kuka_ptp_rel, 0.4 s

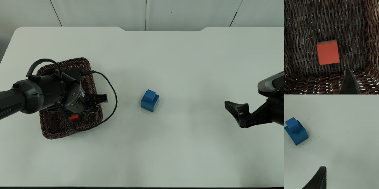R joints 27 46 -27 -12 26 13, 231 -203 239, 69 31 -66, 40 -92 -1, 99. L joints -19 90 -41 14 33 -42, 276 238 104, 23 5 -97, 20 -98 -1, 51. Camera 5 62 672, 49 -1 -87, -3 -100 0

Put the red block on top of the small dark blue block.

R: GRIP(99.4)
L: PTP_REL {A1 5.64, A2 -1.61, A3 2.41, A4 -0.85, A5 -1.11, A6 1.62}
L: GRIP(51.5)
